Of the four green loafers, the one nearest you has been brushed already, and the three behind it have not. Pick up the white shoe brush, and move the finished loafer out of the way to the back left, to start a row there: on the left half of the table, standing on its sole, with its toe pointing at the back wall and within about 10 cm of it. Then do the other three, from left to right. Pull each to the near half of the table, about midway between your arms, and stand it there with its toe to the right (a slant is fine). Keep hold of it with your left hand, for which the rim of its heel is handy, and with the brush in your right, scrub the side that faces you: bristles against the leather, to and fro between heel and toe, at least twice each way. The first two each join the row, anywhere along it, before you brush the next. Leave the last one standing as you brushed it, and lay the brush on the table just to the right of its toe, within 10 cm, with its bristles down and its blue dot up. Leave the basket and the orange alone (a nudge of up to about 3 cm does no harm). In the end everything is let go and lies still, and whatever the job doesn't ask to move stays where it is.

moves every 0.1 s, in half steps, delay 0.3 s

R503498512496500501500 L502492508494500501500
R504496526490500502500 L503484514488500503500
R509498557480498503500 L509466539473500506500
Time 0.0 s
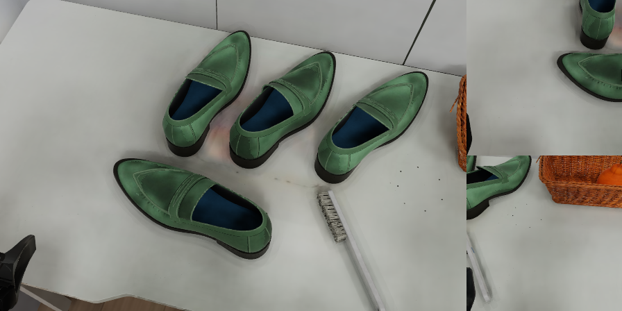C561 R579627265519549585598496480100 L430630298520557580597498477100

R515494583474498504500 L514454560463502509500
R515504609470496505493 L523458581458498504491
R513516628468494505493 L529468590455494500491
R491536638467486501489 L546488592453480490486
R471550638469480499492 L561500593451470483490
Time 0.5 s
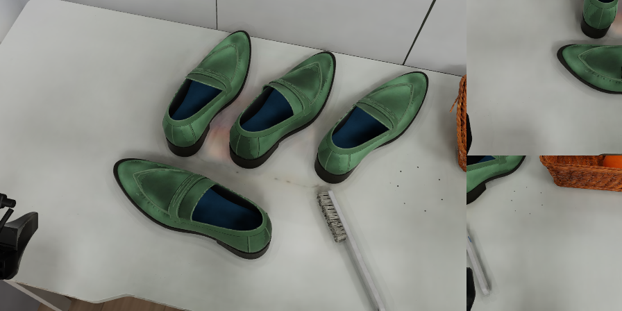C561 R580629274517563576598496481099 L432625305518570569597498477098

R439562627474472494489 L577514585454456478487
R419570618478468493492 L589524576458450477491
R398578600483464490489 L600532559462446480488
R387584588486464491492 L604538548465442483492
R383592572488466491490 L611544534468440487489
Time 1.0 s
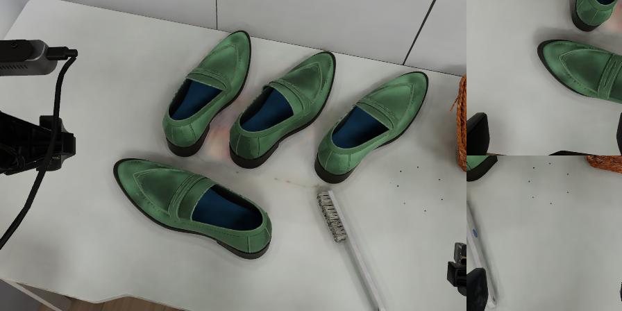C561 R575641299507582557600494496082 L444623324516588544599484496076

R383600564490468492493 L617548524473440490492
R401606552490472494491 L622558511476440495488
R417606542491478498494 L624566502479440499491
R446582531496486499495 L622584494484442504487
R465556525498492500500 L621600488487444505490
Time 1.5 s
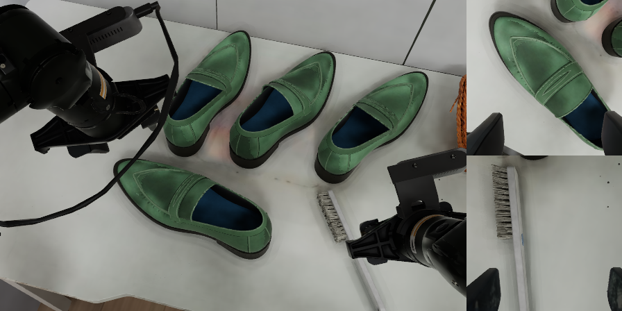C561 R552664314501590544597488522065 L468633332511596527590479538057

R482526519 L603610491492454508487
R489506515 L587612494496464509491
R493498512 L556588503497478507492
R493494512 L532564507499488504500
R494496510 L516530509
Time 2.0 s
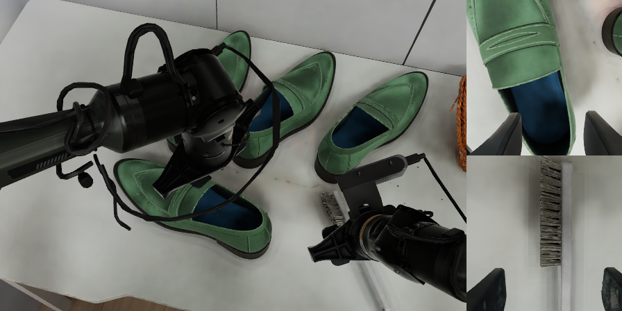C561 R544679317499592539595488530060 L492654330497598517570490570035

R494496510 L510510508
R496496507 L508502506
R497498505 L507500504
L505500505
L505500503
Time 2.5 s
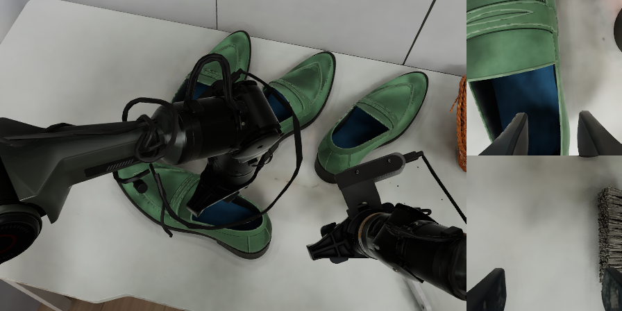C561 R544679318498592540594488531060 L497664330492598516565493575029

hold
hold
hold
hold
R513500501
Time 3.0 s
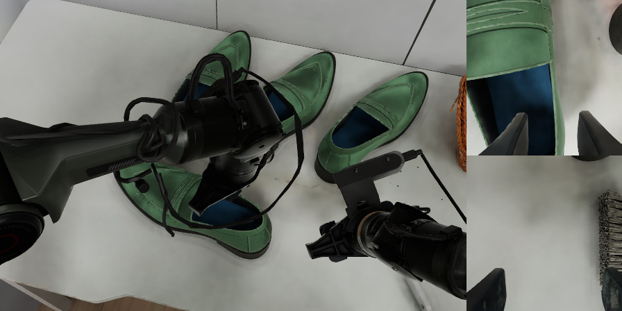C561 R543678319498591541594488531060 L497664331493598516565492575029

R527500502
R556500503
R581500502
R577500496
R560500494
R533500492
R517500492
R506500492
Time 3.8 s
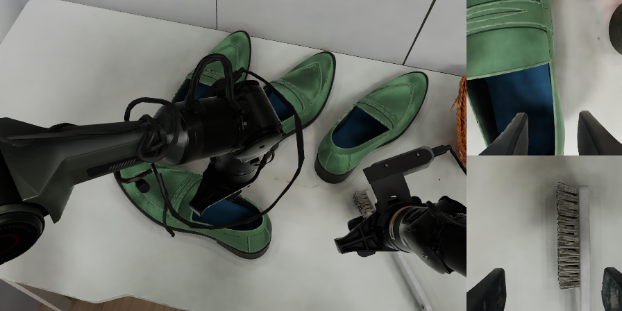C561 R555678320498591541594488531060 L497664331493598516565492575029

R504500491
R506500490
R504500491
R504500493
R503500497
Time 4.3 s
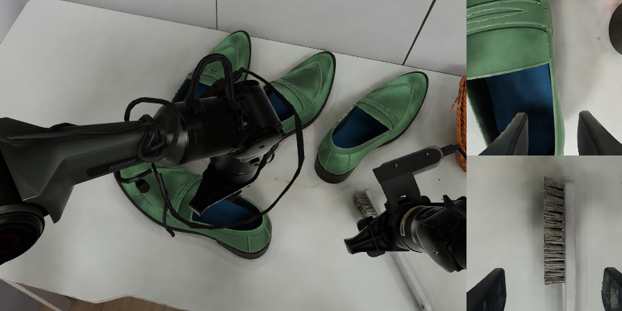C561 R557678320498591541594488532060 L497664331493598516565492575029

hold
hold
hold
hold
R501516512 L500512502
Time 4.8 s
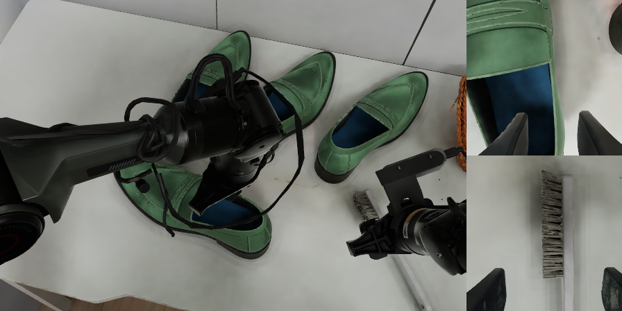C561 R557678320498591540594489532060 L497664331493598516565492575029

R502530524500498502500 L501524504
R499552539 L500550508501502498500
R496564554 L496572511
R494554553 L491578512
R493540543 L489574513
R496522528 L488554511
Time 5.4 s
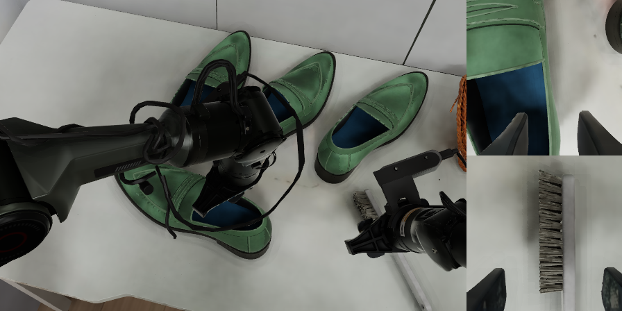C561 R558684322497592539594490532060 L499668331495598518566490574029

R498510517 L489540507
R499502513 L491522504
R498500511 L490512500
R498502509502500500460 L488508501500498502471
R498502509500500500460 L487506499500498502471
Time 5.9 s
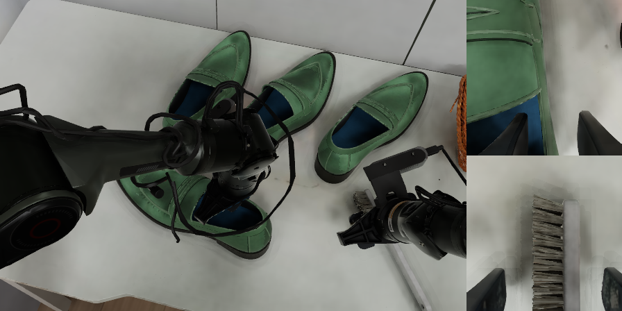C561 R557691327496592540594490532060 L498680334495598518566490574029

R499502506500500500460 L489506498499498502486
R499500504500498498476 L487504499
R500500500500500498478 L489504498
R500500500500500500478 L489504496
R502502500500500500478 L491504496
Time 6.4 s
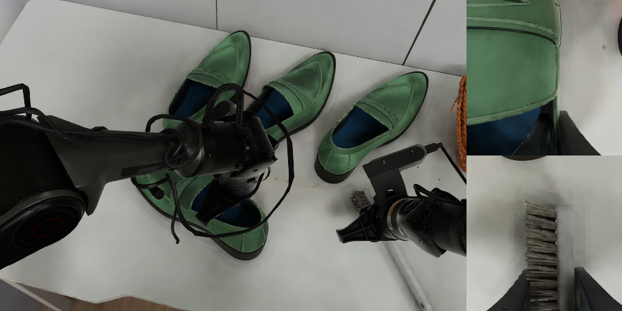C561 R557691329496591541594490532023 L499681334496598519565488575003

R501482498 L491482496
R500462498 L493462496
R500444498 L493444496
R500434502 L496428501
R500452502 L510434508505498495498
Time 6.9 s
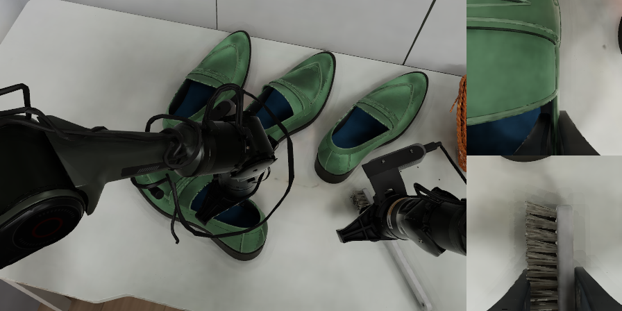C561 R557690329496591540594489533023 L498681334496598518566489574003

R500472500 L517450510506498490498
R500488498 L516466509504498491498
R500492500 L514470507504496493498
R500490500 L514470509504496493498
R500490500 L514470509504496493498
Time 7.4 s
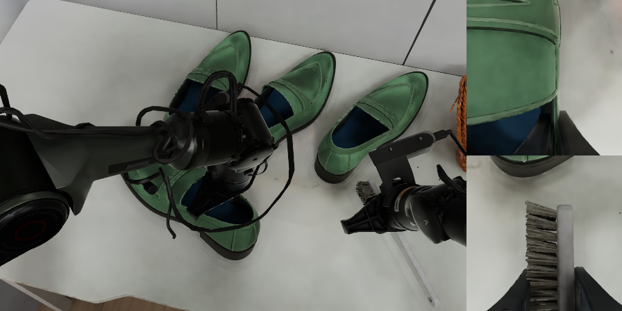C561 R557682329496592540594490532023 L496675333492598516567494574003

R500492500 L514476507504498493498
L509484504503498495498
L504492501
hold
hold
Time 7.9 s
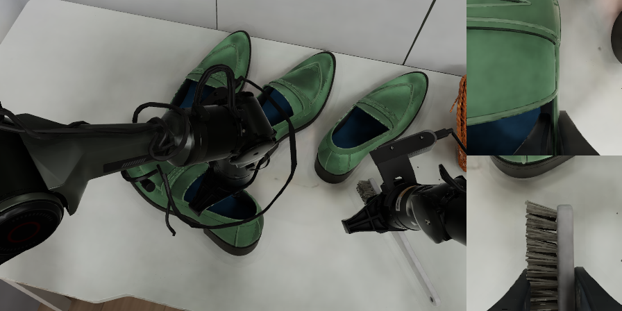C561 R557681329496591540594490532023 L497672334494598517567491574003

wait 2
R502488501500506502490 L491492496496502499498
R502476501501512506490 L480484492491504498498
R503448512502526518490 L438482490487514497498
R503426520505538530490 L396486487481522496498
R492406547507552546490 L366496505483532498498
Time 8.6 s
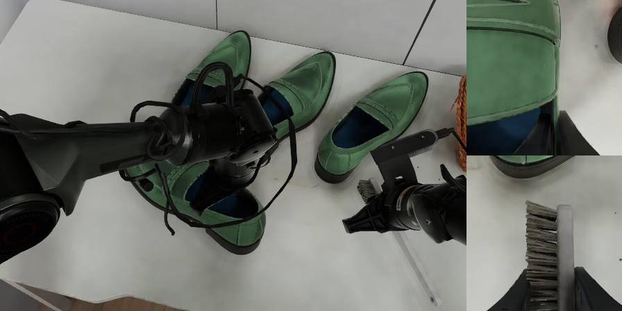C561 R557680329496591541594490532023 L497671333496598517566490575003

R483398568507558556490 L359500522487540499498
R466402592505560565490 L369504545495544497498
R455408607504562569490 L378504557499546496498
R444420620501562574490 L387506569503548495498
R436434624497560575490 L392506574505548495498
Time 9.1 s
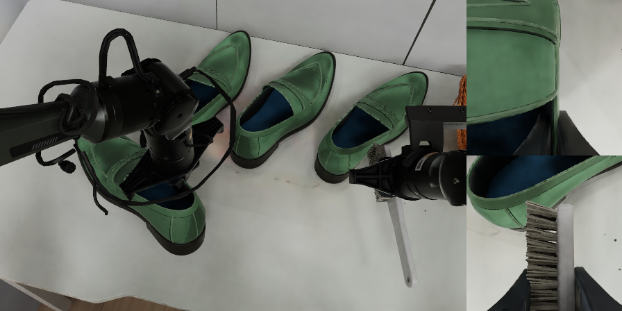C561 R555664338487587547599514502023 L474666334499600505578498563003

R431444625495560575490 L396508584508548492498
R429448625495558577490 L400506591510548491498
R426454622495556577490 L407510602512548491498
R425458618495554577490 L408512606512550491498
R433468602498550570490 L407516610514552489498
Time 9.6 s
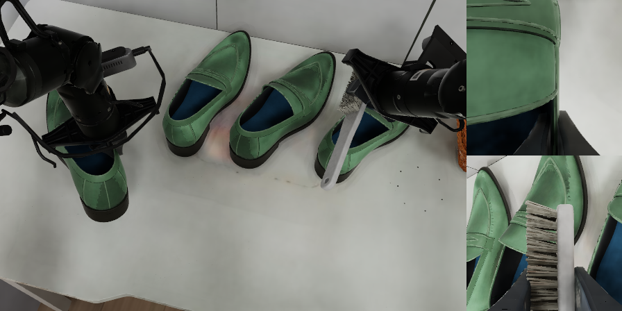C561 R544647364470575559572558463023 L450666347504600503593495536003

R445474589500546562490 L406516608513552487498
R461486569500534545490 L408524608513554485498
R473494551501526531490 L411528605513556485498
R487498532502514516490 L431538584511546485498
R494498518504508507490 L449544561509536488498
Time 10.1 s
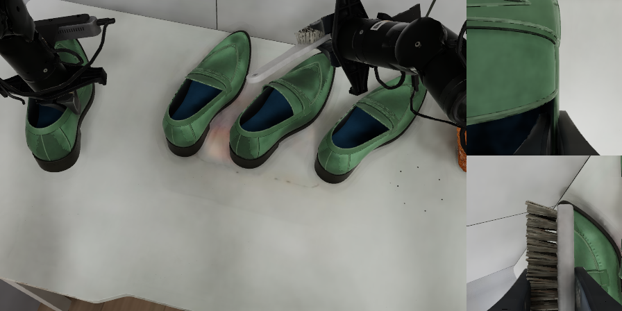C561 R530641385461560570522580444023 L430669368515599506599485501003

R498496511504504501490 L471544535506520490498
R500496510 L488542521504512493498
R500496508 L497534513505504495498
R500496508 L499528515505500497498
R499498506 L499516515506498499498
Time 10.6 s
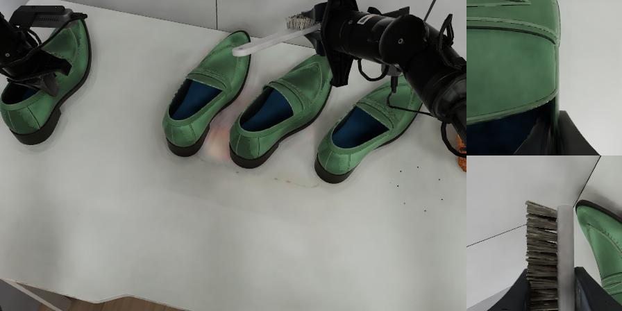C561 R528641390461557572509581442023 L417677381525597505594477475003

R501500504 L499516513506498499498
L499514513506498499525
L497514513506498499525
L496514511506498499516
L498516509
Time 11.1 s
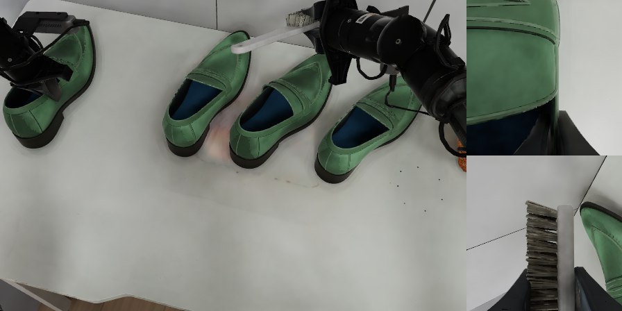C561 R528641391462556574509582443023 L418679381526596503593476473007

L499516504
L500516498
L499514494
L500512492
L499508494
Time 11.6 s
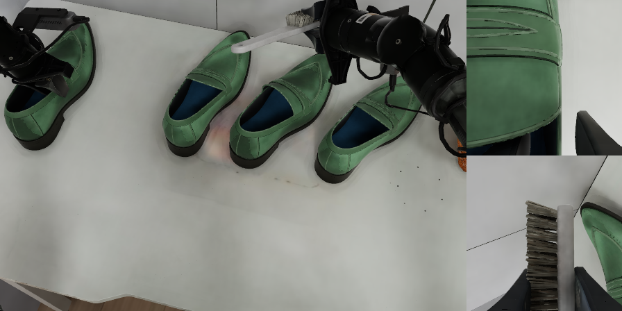C561 R528641391462555574509582443023 L418679383526596508593477472027

hold
hold
hold
hold
hold
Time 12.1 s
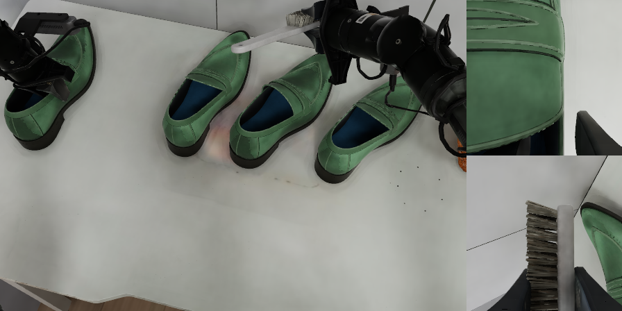C561 R528641391462555574509582443023 L418681382527596507593476472027

L500486500501498498500
L500472498505498497500
L497442497512496497509
L495414497519496495509
L508408500523502503527
L521416501523508511523
L549430497528520524511
L572436491535530537500
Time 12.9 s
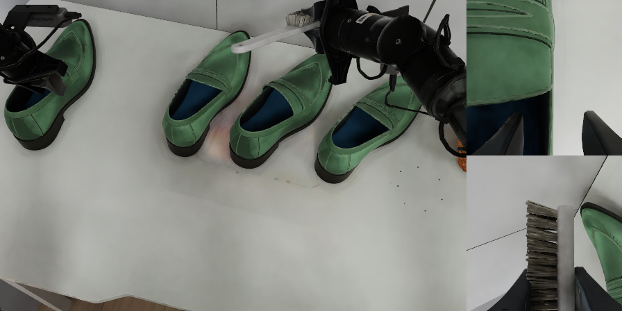C561 R528641391462555574509582443023 L417673381529595512593476473041

L588436492547538544500
L595434494556542547500
L598430496563546541500
L600426497566550536500
L607420494568554527500
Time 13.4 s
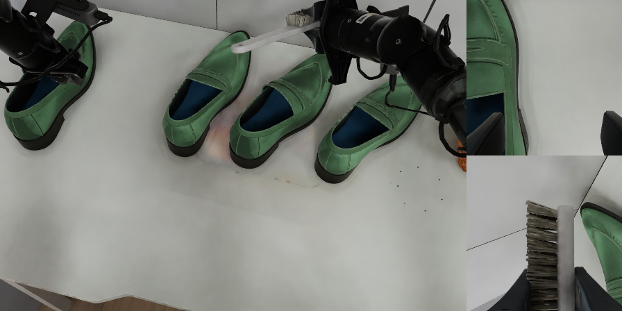C561 R528641391462555574509582443023 L430660379514594531588502453058

L615416490569556521500
L622412478565560514500
L630410468563564508500
L631410453559566505500
L629412443556566503500
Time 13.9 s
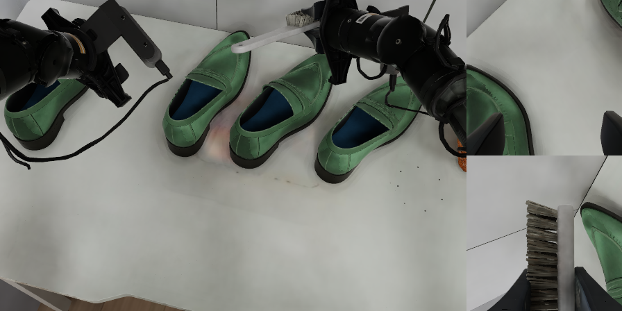C561 R528641391462555574509582443023 L452648376513576564561545434058

L623418430552568502500
L620422423549568501500
L606432426543562500500
L593442431537554500500
L569458453527538500500
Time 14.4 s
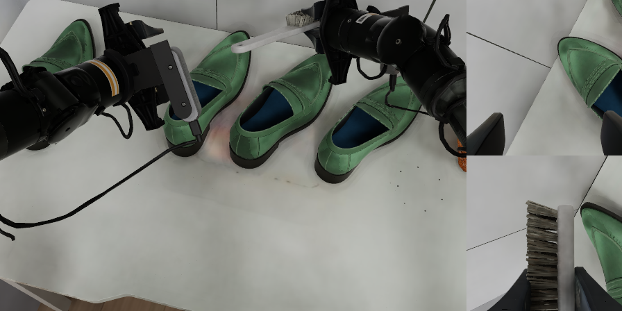C561 R528641391462555574509582443023 L477633366544550575528571436058

L553470471518526500500
L532480486512514499500
L519486494506508499500
L512488497504504499500
L510490498
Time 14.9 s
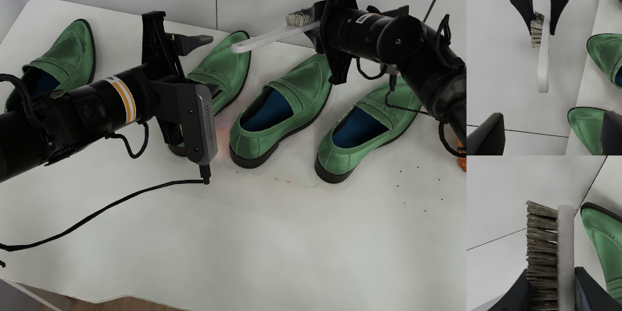C561 R528641391462555574509582443023 L492626356565537567509583446058

L510490498
L508490498
L506490501
L504492501
L504494501
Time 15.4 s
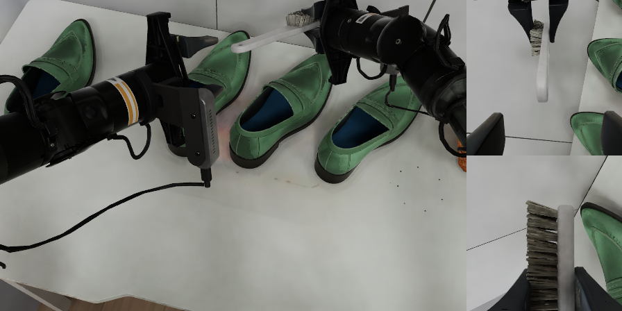C561 R528641391462555574509582443023 L493625355566536566507584447058

hold
hold
hold
hold
L506504509498502499500
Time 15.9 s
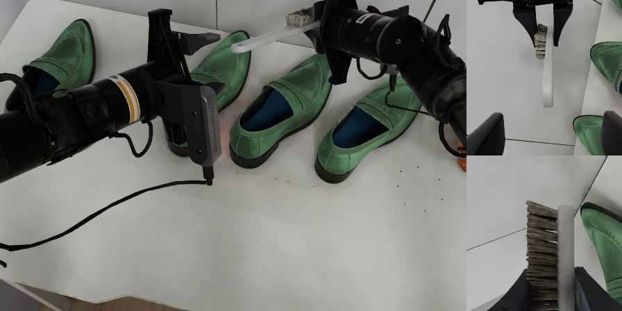C561 R528641391462555574509582443023 L493624355566535566508585447058

L512506518497502495500
L527514535494502493500
L536518549492502492500
L537520551494500493500
L531518544
L522514532
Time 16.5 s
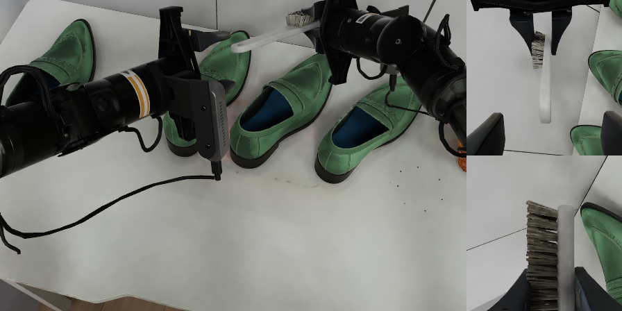C561 R528641391462555574509582443023 L498626358569535564509583445058

L516508525
L509502514
L504500507
L499498504500498500460
L499498502500500500460
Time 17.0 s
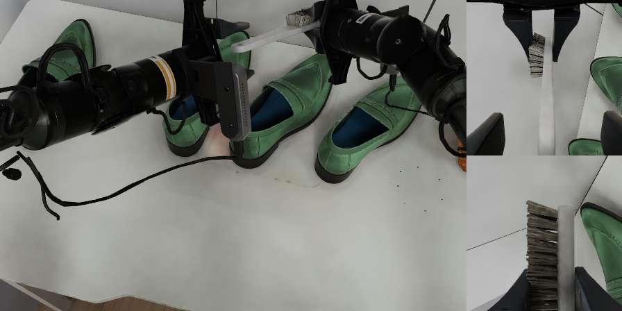C561 R528641391462555574509582443023 L503630366569535563510582443058

L499498502500498500460
L498500500500498500476
L498502500500500502492
L498502500500500502492
L498502500498500500492
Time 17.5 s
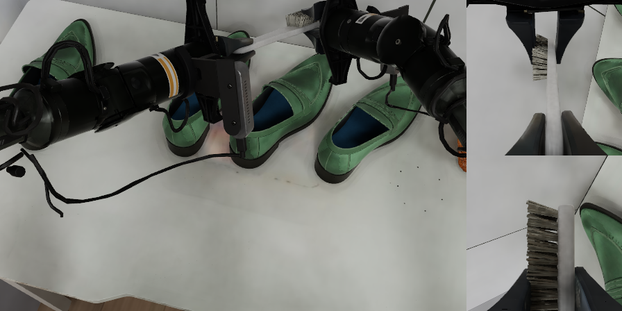C561 R528641391462556574510582443023 L504630366569535563511582443009

hold
hold
hold
hold
R500498500500500502537
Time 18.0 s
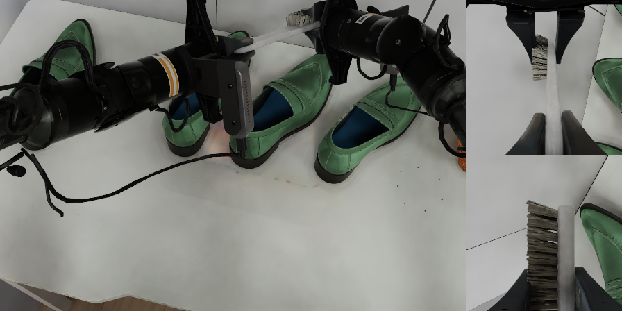C561 R528641391462556574510582443023 L504630367569535563511582443009

R500498500500500502537
R500498500500500500528
R500500500500500500508
hold
hold
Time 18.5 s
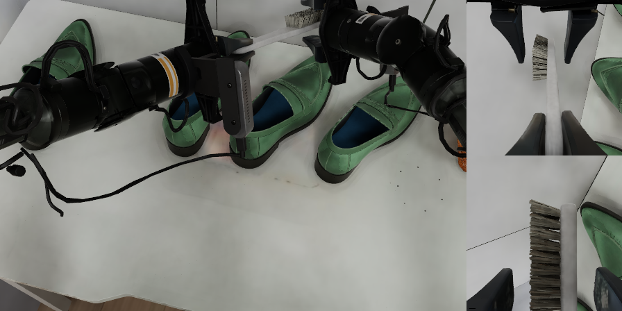C561 R528641391462555574508582443054 L504630367569535563511581443009

hold
R507490486
R514480474
R529460448502502500500
R537444432
R535448447513510501500 L500498500477488479492
R524460470519516504500 L500498500453476456492
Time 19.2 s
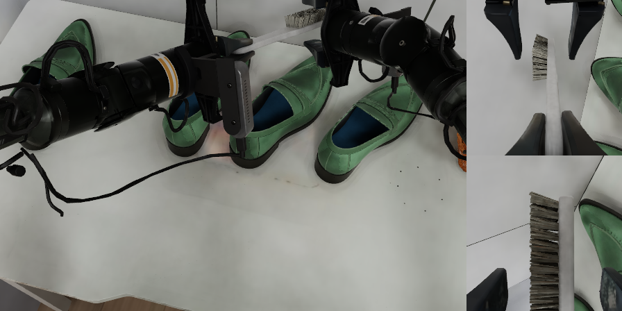C561 R528639388461556573509582443057 L504630367569535563511581443009

R502488491522526505500 L500500500432468438492
R481508498520532508500 L500500498424464429492
R465516490516536509500 L501500496422464428492
R460518478512538509500 L501500496422464428492
R464522467508542506500 L503498497424466427492
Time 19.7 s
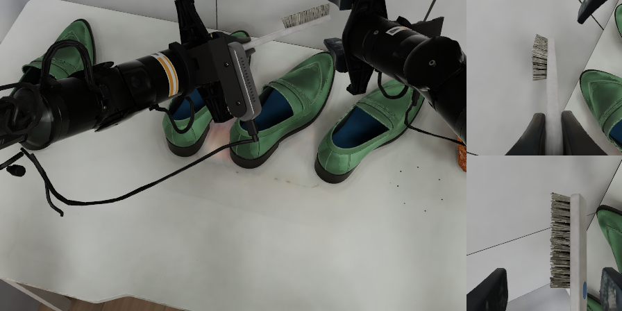C561 R534630380469546583501587452057 L503630367569535563535560428009

R464528459505546503500 L503498497424466427492
R475528473501534498500 L503498495447476451492
R486532491497522497500 L505498495473488473492
R494528499497510495500 L505498495492498492492
R501516504497506497500 L505498495
